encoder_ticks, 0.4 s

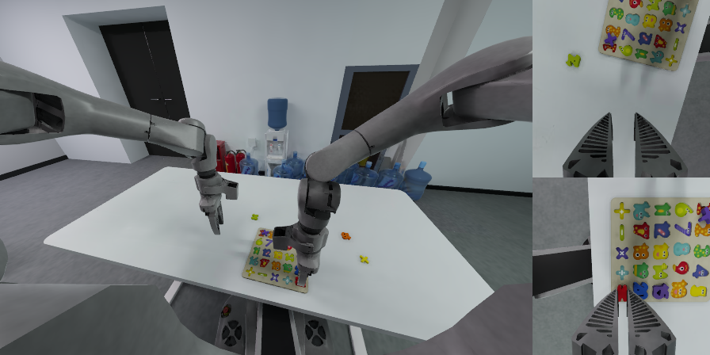R joints 25 -28 -128 -126 116 -54 -23, 54 -82 32, 0 0 -100, 97 -23 0, 17. L joints -27 48 127 -110 -38 49 -52, 228 220 87, 0 0 -100, -100 0 0, 45. Base. Camera -238 26 581, 87 0 -50, 0 -100 -1
2337,1728,595,614,3372,1435,1782,17,1740,2596,3490,797,1621,2608,1456,45,0,0,2048

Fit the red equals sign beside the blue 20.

2333,1724,595,614,3372,1431,1779,13,1740,2596,3490,797,1621,2608,1456,45,0,0,2048
